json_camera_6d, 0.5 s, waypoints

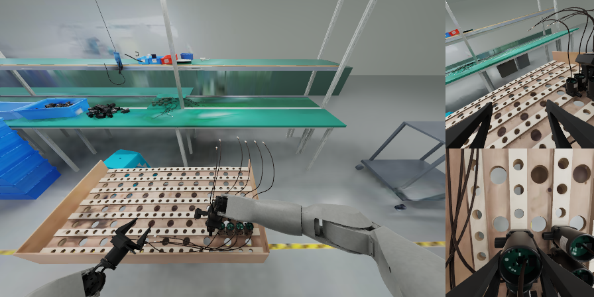R -65 407 772, -30 73 61, 1 -64 77, 44. L -356 335 625, 41 -58 71, 87 48 -11, 71. Base. Camera 927, 0 -77 -64
{"right": {"position": [-0.065, 0.407, 0.772], "rotation": [-0.953, -0.242, -0.185, 0.011, -0.635, 0.772], "gripper": 0.044}, "left": {"position": [-0.356, 0.335, 0.625], "rotation": [0.278, -0.660, -0.698, 0.869, 0.483, -0.111], "gripper": 0.071}, "base": [0.000, 0.000, 0.000]}

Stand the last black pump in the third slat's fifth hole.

{"right": {"position": [-0.065, 0.407, 0.772], "rotation": [-0.953, -0.238, -0.186, 0.008, -0.636, 0.772], "gripper": 0.033}, "left": {"position": [-0.357, 0.340, 0.624], "rotation": [0.278, -0.665, -0.694, 0.868, 0.484, -0.116], "gripper": 0.072}, "base": [0.000, 0.000, 0.000]}
